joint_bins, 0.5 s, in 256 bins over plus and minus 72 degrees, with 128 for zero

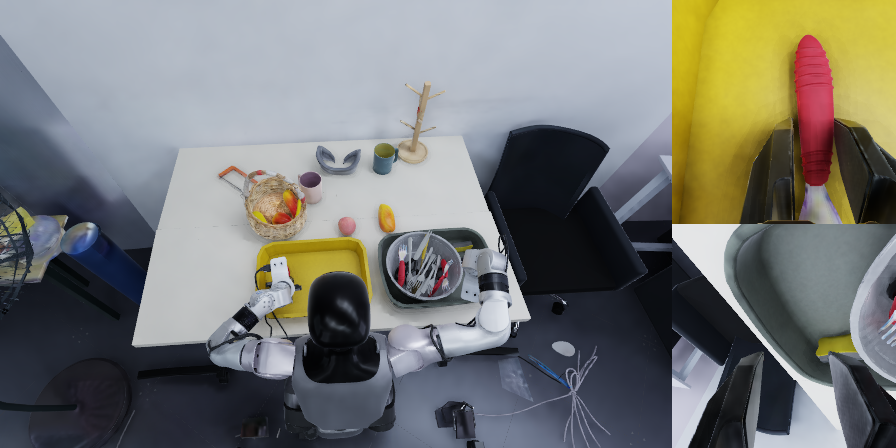R joints -75 -103 64 16 -49 -64 44, 246 -401 147, 25 -40 -88, 45 86 -26, 33. L joints -28 55 -30 -20 -97 30 59, 306 157 16, 64 1 -76, 10 -99 7, 20. Camera -191 19 1071, 55 -2 -83, -4 -100 0

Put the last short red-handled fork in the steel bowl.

128 128 128 128 128 128 128 104 124 126 128 123 124 130 133 0
